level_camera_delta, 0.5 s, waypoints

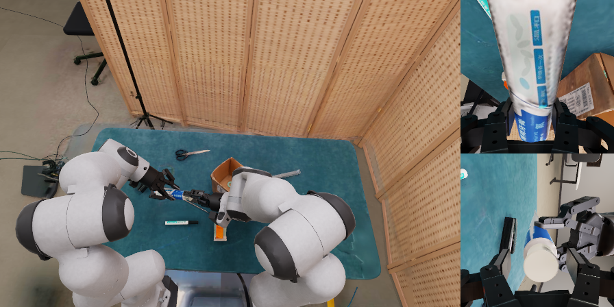R -136 1060 466, -90 31 30, -33 -94 0, 56. L -206 1071 488, 69 68 -23, 32 0 95, 35. Camera 1245, 2 84 54, 100 -2 0

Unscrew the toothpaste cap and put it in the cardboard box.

R500500500500500500460 L500500501500500500465
